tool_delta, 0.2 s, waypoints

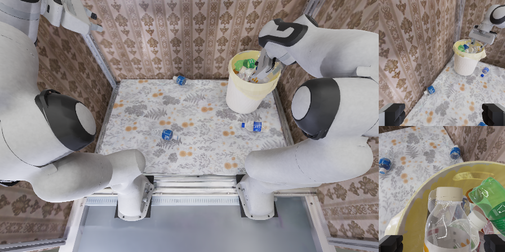R 315 615 671, -40 91 14, 33 0 94, 78. L -351 352 646, 66 66 34, 47 -1 -88, 77. Camera 952, -2 87 49, 100 3 0

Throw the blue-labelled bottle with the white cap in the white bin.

R521488475500500500501 L500500500500500500501
